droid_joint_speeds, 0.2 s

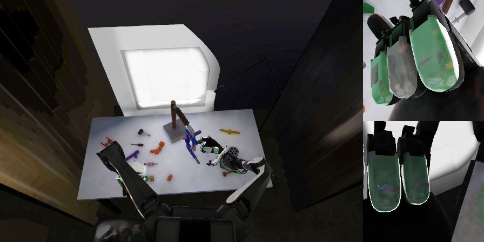R joints -61 -84 92 -8 70 61, 398 -66 182, 0 43 90, -85 -48 22, 36, tips 44 107 75, 49 46 80, 24 79 11, 36 79 -5, 51 78 -21. L joints 92 -45 28 131 76 -76, 238 333 47, 0 1 -100, 100 -1 0, 43, tips 20 -110 69, 21 -40 72, 16 -78 7, 32 -76 -5, 50 -74 -17. Camera -192 45 1306, 56 2 -83, 3 -100 0

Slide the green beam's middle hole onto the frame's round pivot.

[0.00, 0.00, 0.00, 0.00, 0.00, 0.00, 0.57, 0.000, 0.000, 0.000, 0.000, 0.000, 0.000, 0.000, 0.000, 0.000, 0.000, 0.000, 0.000, 0.000, 0.000, 0.000, -0.22, -0.33, 0.16, -0.13, 0.00, 0.27, 0.50, 0.000, 0.000, 0.000, 0.000, 0.000, 0.000, 0.000, 0.000, 0.000, 0.000, 0.000, 0.000, 0.000, 0.000, 0.000]
